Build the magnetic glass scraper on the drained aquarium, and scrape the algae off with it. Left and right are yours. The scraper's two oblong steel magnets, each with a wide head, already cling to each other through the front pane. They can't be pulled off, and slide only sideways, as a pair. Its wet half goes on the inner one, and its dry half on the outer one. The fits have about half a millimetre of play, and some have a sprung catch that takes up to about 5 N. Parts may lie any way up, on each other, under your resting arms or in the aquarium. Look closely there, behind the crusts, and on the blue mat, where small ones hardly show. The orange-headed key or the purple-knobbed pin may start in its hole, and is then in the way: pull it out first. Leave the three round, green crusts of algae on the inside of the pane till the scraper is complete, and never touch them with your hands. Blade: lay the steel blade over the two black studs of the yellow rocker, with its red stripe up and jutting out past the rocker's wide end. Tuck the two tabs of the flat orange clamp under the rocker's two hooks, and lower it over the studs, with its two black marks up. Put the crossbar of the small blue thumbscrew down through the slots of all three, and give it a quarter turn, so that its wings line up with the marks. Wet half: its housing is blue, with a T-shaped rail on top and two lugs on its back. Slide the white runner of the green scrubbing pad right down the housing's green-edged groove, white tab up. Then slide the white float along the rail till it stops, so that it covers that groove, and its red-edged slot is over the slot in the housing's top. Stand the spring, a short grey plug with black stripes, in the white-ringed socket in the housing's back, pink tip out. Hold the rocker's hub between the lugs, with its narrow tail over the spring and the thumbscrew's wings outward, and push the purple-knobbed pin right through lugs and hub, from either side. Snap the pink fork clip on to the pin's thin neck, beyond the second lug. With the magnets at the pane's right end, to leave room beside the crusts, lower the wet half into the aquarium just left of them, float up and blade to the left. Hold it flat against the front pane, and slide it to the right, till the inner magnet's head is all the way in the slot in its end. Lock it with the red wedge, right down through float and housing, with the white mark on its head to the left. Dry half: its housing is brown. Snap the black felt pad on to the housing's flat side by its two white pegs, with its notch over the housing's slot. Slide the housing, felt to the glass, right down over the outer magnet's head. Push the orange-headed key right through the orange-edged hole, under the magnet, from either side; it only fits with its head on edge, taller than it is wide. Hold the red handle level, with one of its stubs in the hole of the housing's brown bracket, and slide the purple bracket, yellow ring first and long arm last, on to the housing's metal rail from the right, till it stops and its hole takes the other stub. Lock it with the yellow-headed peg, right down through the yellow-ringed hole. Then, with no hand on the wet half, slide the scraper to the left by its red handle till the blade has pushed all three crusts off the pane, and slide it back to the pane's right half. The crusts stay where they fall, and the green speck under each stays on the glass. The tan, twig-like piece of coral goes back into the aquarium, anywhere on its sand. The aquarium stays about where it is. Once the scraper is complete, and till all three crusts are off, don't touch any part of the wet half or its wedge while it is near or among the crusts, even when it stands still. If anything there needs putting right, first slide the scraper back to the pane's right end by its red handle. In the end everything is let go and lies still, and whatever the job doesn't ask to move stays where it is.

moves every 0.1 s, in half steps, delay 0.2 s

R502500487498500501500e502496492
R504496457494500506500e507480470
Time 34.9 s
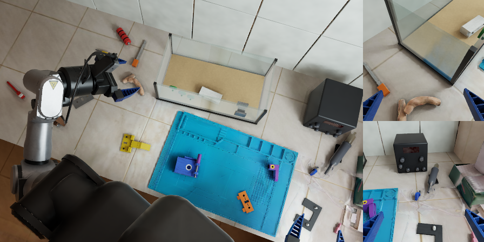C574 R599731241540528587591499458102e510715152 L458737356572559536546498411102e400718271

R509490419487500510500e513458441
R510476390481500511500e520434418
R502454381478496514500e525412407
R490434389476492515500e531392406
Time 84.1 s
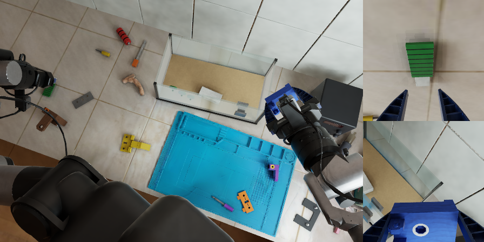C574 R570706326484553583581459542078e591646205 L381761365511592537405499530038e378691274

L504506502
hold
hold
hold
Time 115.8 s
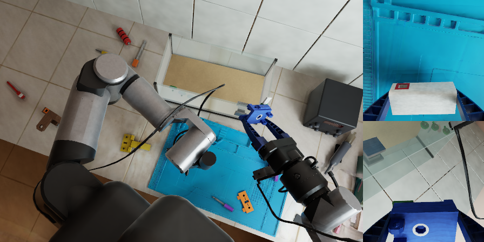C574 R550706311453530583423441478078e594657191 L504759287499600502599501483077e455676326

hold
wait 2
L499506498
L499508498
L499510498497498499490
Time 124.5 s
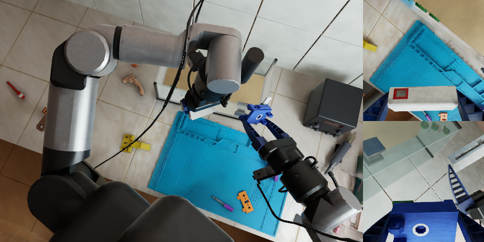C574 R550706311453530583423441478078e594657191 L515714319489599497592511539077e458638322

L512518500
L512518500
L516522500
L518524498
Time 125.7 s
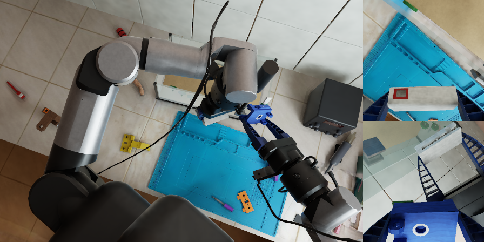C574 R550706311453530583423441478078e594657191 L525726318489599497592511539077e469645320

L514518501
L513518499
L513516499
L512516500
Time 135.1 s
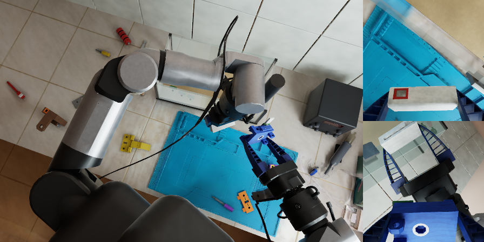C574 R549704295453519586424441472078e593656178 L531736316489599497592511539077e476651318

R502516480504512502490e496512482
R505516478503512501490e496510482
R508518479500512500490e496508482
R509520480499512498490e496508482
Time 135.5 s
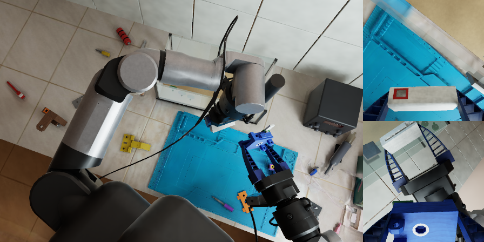C574 R549706292461515591422442476078e592658174 L531736316489599497592511539077e476651318

R511520484498512497490e495508484
R508520483498512497490e496506486
R509518485498510497490e497506488
R508520486496508498490e495504489
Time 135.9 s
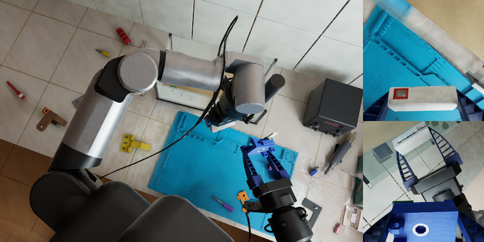C574 R551709289470516594419445483078e591660171 L531736316489599497592511539077e476651318

R507514489497506499490e498502492
R502508492e499500494
R502508496e498500497
R503504498
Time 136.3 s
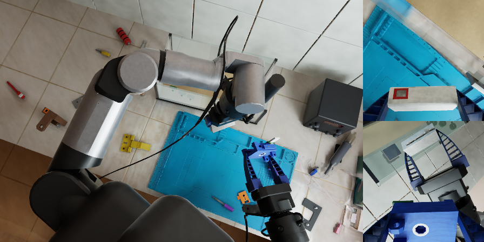C574 R552712287473517595418445487078e591660170 L531736316489599497592511539077e476651318

hold
R502504499
R502504499
R503504498
R503504498
R502504499
R502504499
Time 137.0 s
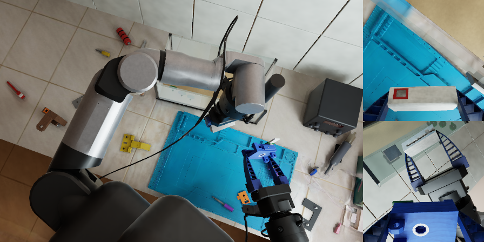C574 R552712287473517595418445487078e591661170 L531736316489599497592511539077e476651318

R502504499
R502504499
R501504497
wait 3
R496502500e500500500
R477506505496494500490e502502508
R449510508492484502490e504508518
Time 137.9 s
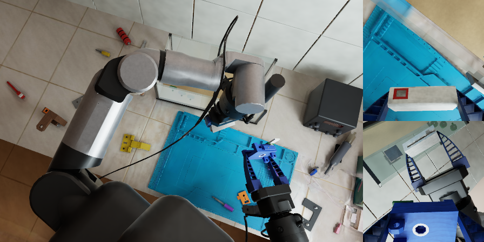C574 R552712287474517595417445487078e591661170 L531736316489599497592511539077e476651318

R427512512492474502490e508512528
R413514511490468499490e509516537
R407522510486466497490e509516546
R401526507484464493490e508516556
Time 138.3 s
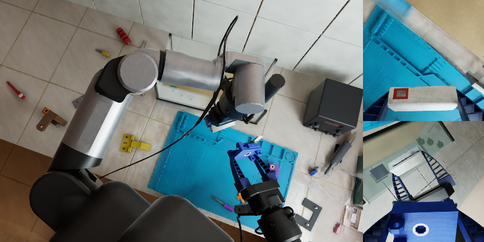C574 R538716288458524587421443478078e592663175 L531736316489599497592511539077e476651318

R402536501481464488490e508514563
R409542497478466483490e504510568
R422546496479468478490e502506572
R438542498482472474490e499498578
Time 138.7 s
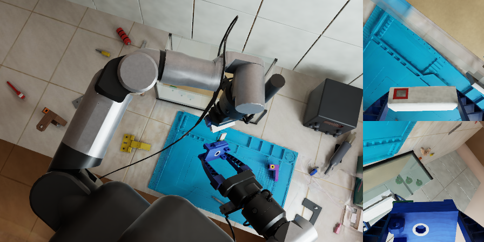C574 R518725287440541569424444467078e593666187 L531736316489599497592511539077e476651318

R458546500480476468490e494494579
R473544505484480465490e490494576
R488536515490486464490e487492574
R501530521491492463490e484488570
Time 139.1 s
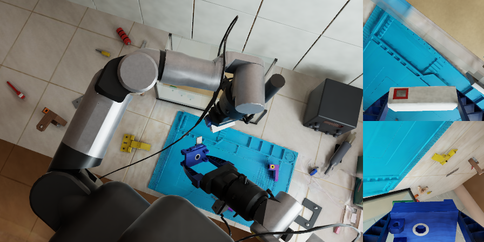C574 R509735286441564550419457461078e592666202 L531736316489599497592511539077e476651318

R508520525494496464490e481486565
R514510531499500468490e481484556
R515502533502502473490e483484548
R516500526503502477490e484488538
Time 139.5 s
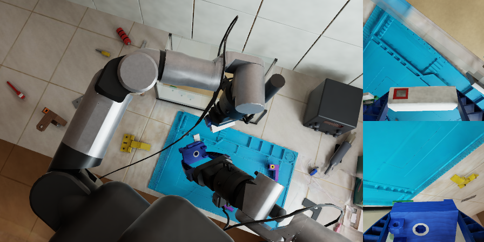C574 R511741291459579546411477460078e589664215 L531736316489599497592511539077e476651318

R511498519501502483490e487490529
R506498513501500490490e492494517
R501496509e497496507
R502498503
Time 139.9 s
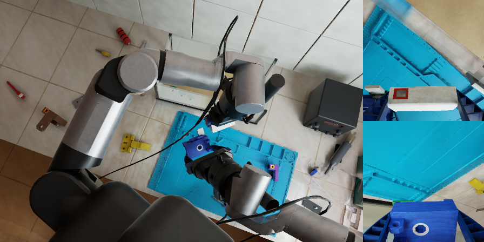C574 R514741295470583547409488461078e586662221 L531736316489599497592511539077e476651318

hold
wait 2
L492502498e490498506
L477504493502498499490e477492512
L473502493e473490514
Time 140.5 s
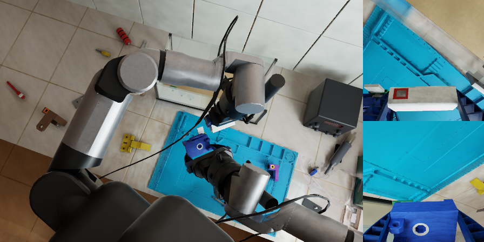C574 R514741295470583547409489461078e586662222 L530737315489599497592511538077e475651318

L483500499e485496507
L497498502
hold
hold
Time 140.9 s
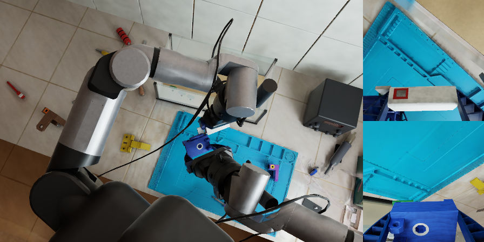C574 R514741295470583547409489461078e586662222 L527737314489599497591511539077e472650320

hold
L493498500
L485498495
L481498493
R504500502 L479498492
R508502505 L477498489
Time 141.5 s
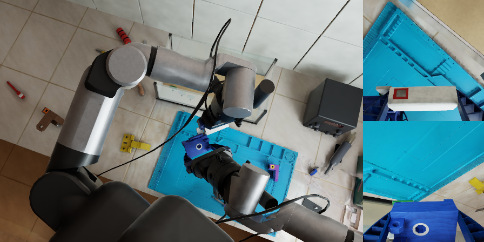C574 R512740295469583547409488460078e586662222 L525736314491600498591509540077e470649321

R512504504 L476500487
R518504506 L473500486
R521504508501506497490 L471500483
R524506509500506496490 L468502482499502505490
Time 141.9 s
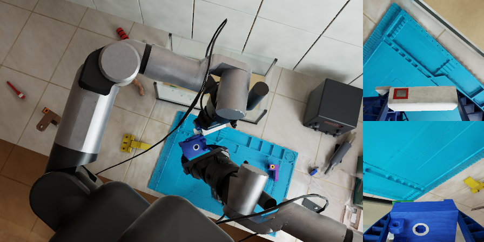C574 R510740294467582546410487459078e586662222 L523736314492600499591508540077e467648322

R530508510500506493490 L500500500500500500490
R532508511500508493490 L500500500
R529508508500508496490 L493502497
R523508507500506496490 L489502493
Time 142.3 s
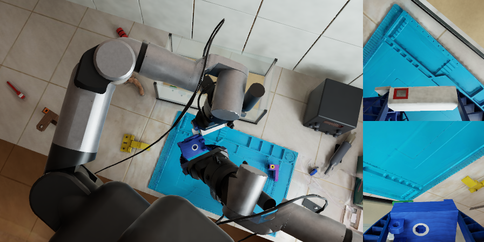C574 R510740295467582547410488459078e586662222 L523735314494600500591505541077e465647322

R525508506500504496490 L489502493
R524508504498504497490 L489502493
R522506505498506497490 L489502493
R525508506500506496490 L489502493
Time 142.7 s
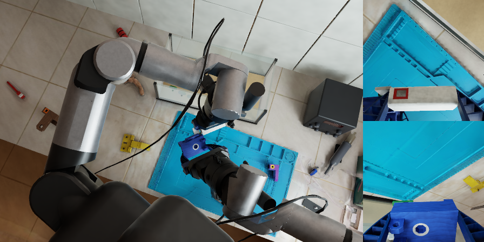C574 R510740295467582547410487458078e586662222 L523735314494600500591505541077e465647322

R525508506500506496490 L489502493
R524508504500506496490 L489502493
R524508504500506496490 L489502493
R524508504498506497490 L489502493
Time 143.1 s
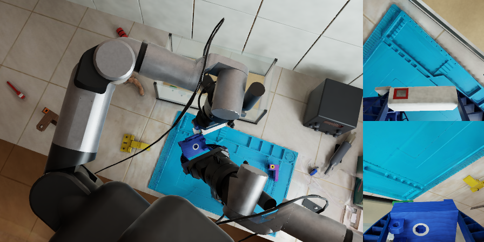C574 R510739295467582547410487459078e586662222 L523735314494600500591505541077e465647322

R524508504498506497490 L489502493
R525508506499506494490 L489502493
R525508506499504494490 L489502493
R525508506500504496490 L489502493
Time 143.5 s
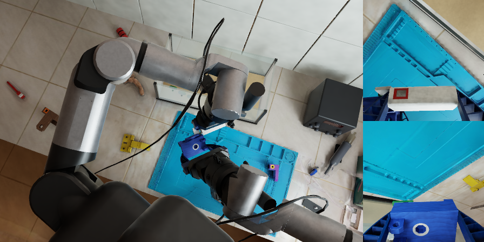C574 R510739295467582547410487459078e586662222 L523735314494600500591505541077e465647322

R522508505498506497490 L489502493
R523508507498506497490 L489502493
R523508507498506497490 L489502493
R523508507500506496490 L489502493
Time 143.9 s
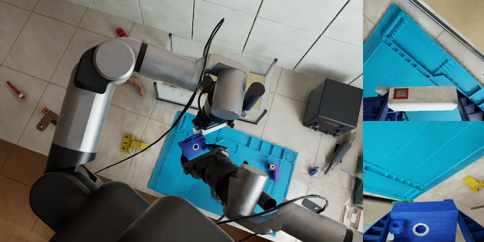C574 R510739295467582547410487459078e586662222 L523735314494600500591505541077e465647322

R524508504500506496490 L489502493
R524508504500506496490 L489504493
R522508505500506496490 L489504493
R524508504500504496490 L491504494
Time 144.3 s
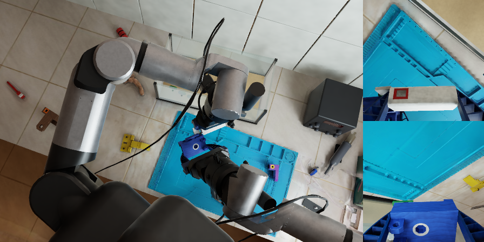C574 R510739295467582547410487459078e586662222 L523735314495600500591505541077e465647322

R524508504498504497490 L495504496
R522508505498506497490 L494504494
R519508505498506497490 L491504494
R518508503500504496490 L490504495
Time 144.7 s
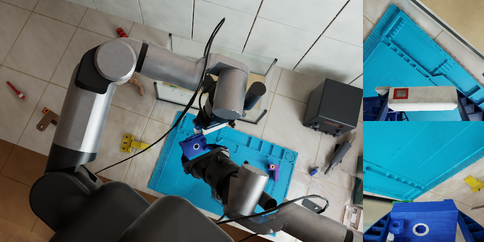C574 R511740295467582547410487459078e586662222 L524735314494600500591505541077e466647322

R518508503500504496490 L490504495
R518506503 L490504495
R518506503 L489504493
R518508503 L489504493
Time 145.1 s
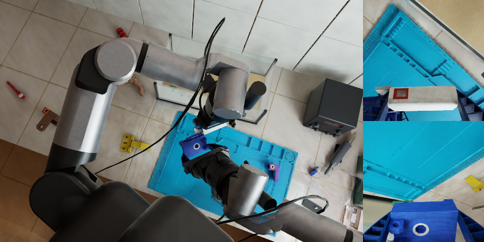C574 R511740295468582547409488459078e586662222 L524735314494600500591505541077e466647322

R518508503 L490504495
R518506503 L490504495
R518506503 L493504497500500507490e510504496
R518508503 L498504501498500513490e527510491
R518508503 L499504503498500513490e530512488
R511504503 L503502501499498505490e515506493
hold
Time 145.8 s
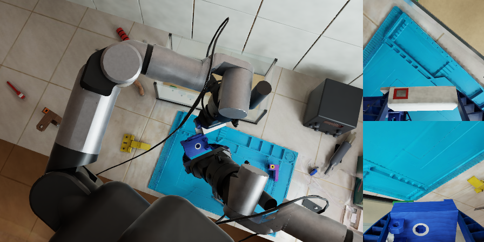C574 R514740296470583548409490461078e586662222 L523735315488599499591511541077e469648321

hold
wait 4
L491500496
L484500493
L482498494
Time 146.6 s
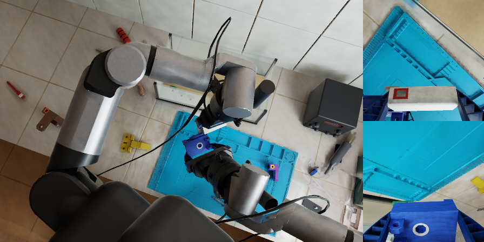C574 R514740296470583548408489461078e586662222 L523735314488599499590512541077e469649321

L482496497
L482496497
L484496496
L484496496
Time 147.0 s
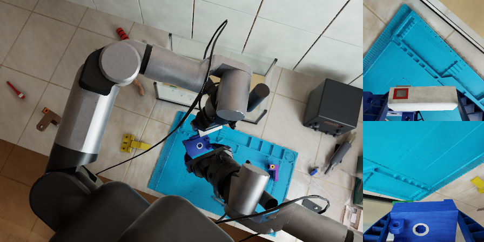C574 R514740296470583548408489461078e586662222 L520735312488599498590512541077e467648322

L482496497
L481496495
L480496494
L480496494
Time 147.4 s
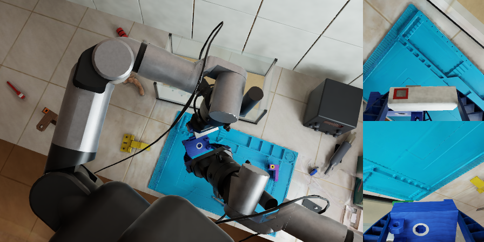C574 R513740296470583548409489461078e586662222 L516735311488599499590511541077e464646322

R504502500 L480496494
R504502500 L480496494
R505502501 L480496494
R507502500 L486498497
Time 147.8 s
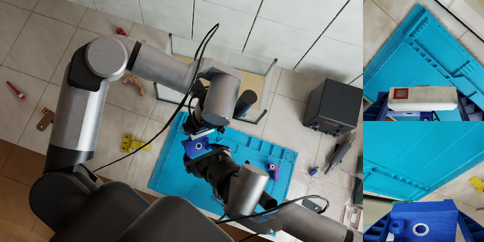C574 R513740295469582548409489460078e586662222 L513734309488599499591511541077e461645323

R507502500 L486498497
R507502500 L484496496
R508502502 L484496496
R508502502 L486498497
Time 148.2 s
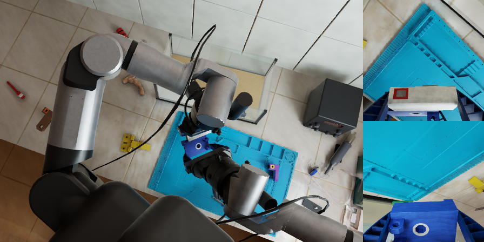C574 R512740295469582548409489460078e586662222 L511734308488599499591511541077e459645324

R508502502 L489498497
R508502502 L489498497
R508502502 L489498497
R508502502 L489498497
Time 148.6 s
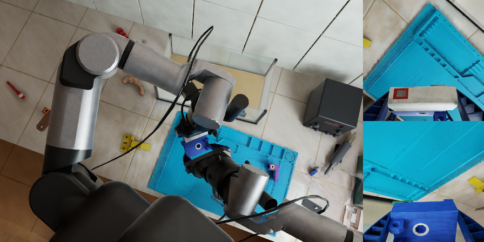C574 R513740295469582547409489460078e586662222 L509734308488599499591511541077e458644324

R508502502 L487498498
R508502502 L487498498
R507502500 L489498497
R507502500 L489498497
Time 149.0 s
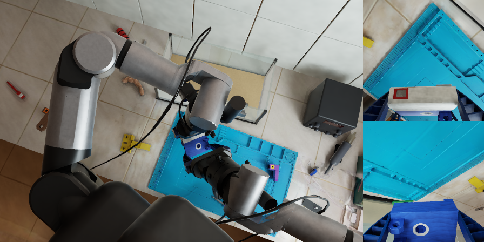C574 R513740295469582548409489460078e586662222 L507733307488599499591511541077e456644324

R508502502 L489498497
R509504504 L486498497
R511504503 L485498495
R513504502 L482498494
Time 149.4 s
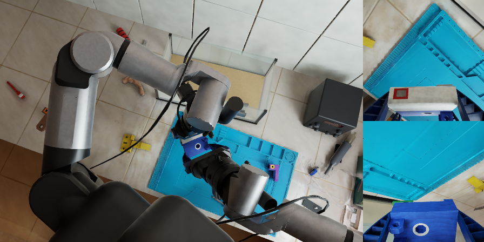C574 R512740295468582547409488460078e586662222 L507733307489599499591510541077e455643324

R514504503 L484498493
R516506504 L488498496
R516506504 L488500496
R516506504 L488500496
